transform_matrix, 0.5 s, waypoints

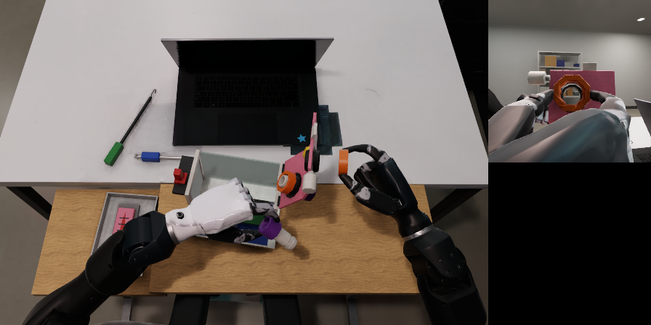R 449 -154 299, 6 94 34, 100 -7 1, 40, tips 11 88 164, 11 149 178, -5 101 117, -19 108 113, -38 117 110. L 369 -37 199, -7 -77 -63, 40 -60 69, 33, tips 10 100 159, 11 158 162, 26 112 111, 34 109 111, 57 108 108. Camera 133 -19 880, 47 4 -88, 9 -100 0
right matrix: -0.033 0.997 0.065 0.449 -0.338 -0.072 0.938 -0.154 0.941 0.009 0.339 0.299; gripper: 0.040; thumb: 0.011 0.088 0.164; index: 0.011 0.149 0.178; middle: -0.005 0.101 0.117; ring: -0.019 0.108 0.113; little: -0.038 0.117 0.110
left matrix: 0.911 0.405 -0.075 0.369 0.205 -0.603 -0.771 -0.037 -0.357 0.687 -0.633 0.199; gripper: 0.033; thumb: 0.010 0.100 0.159; index: 0.011 0.158 0.162; middle: 0.026 0.112 0.111; ring: 0.034 0.109 0.111; little: 0.057 0.108 0.108

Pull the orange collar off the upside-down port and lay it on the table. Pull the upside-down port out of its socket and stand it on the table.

right matrix: -0.034 0.997 0.065 0.449 -0.336 -0.072 0.939 -0.154 0.941 0.010 0.338 0.299; gripper: 0.000
left matrix: 0.993 0.115 0.039 0.340 0.121 -0.928 -0.352 -0.073 -0.004 0.354 -0.935 0.137; gripper: 0.000
